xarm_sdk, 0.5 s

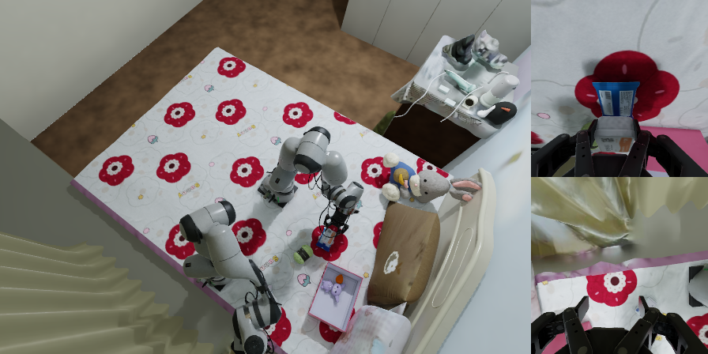R 349 -410 274, 0 0 -100, -99 13 0, 82. L 379 247 85, 9 -61 -79, 99 13 1, 59. Camera 296 -279 1729, -24 32 -91, 80 60 0
right.set_servo_cartesian([349.4, -410.2, 273.6, -179.9, 0.1, -97.4])
right.set_gripper_position(778)
left.set_servo_cartesian([379.4, 247.4, 85.2, 179.0, 38.3, 96.6])
left.set_gripper_position(562)

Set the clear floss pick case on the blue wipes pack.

right.set_servo_cartesian([347.4, -409.9, 274.8, -179.7, -0.3, -97.6])
right.set_gripper_position(777)
left.set_servo_cartesian([381.8, 247.8, 78.3, 179.2, 38.1, 96.6])
left.set_gripper_position(183)
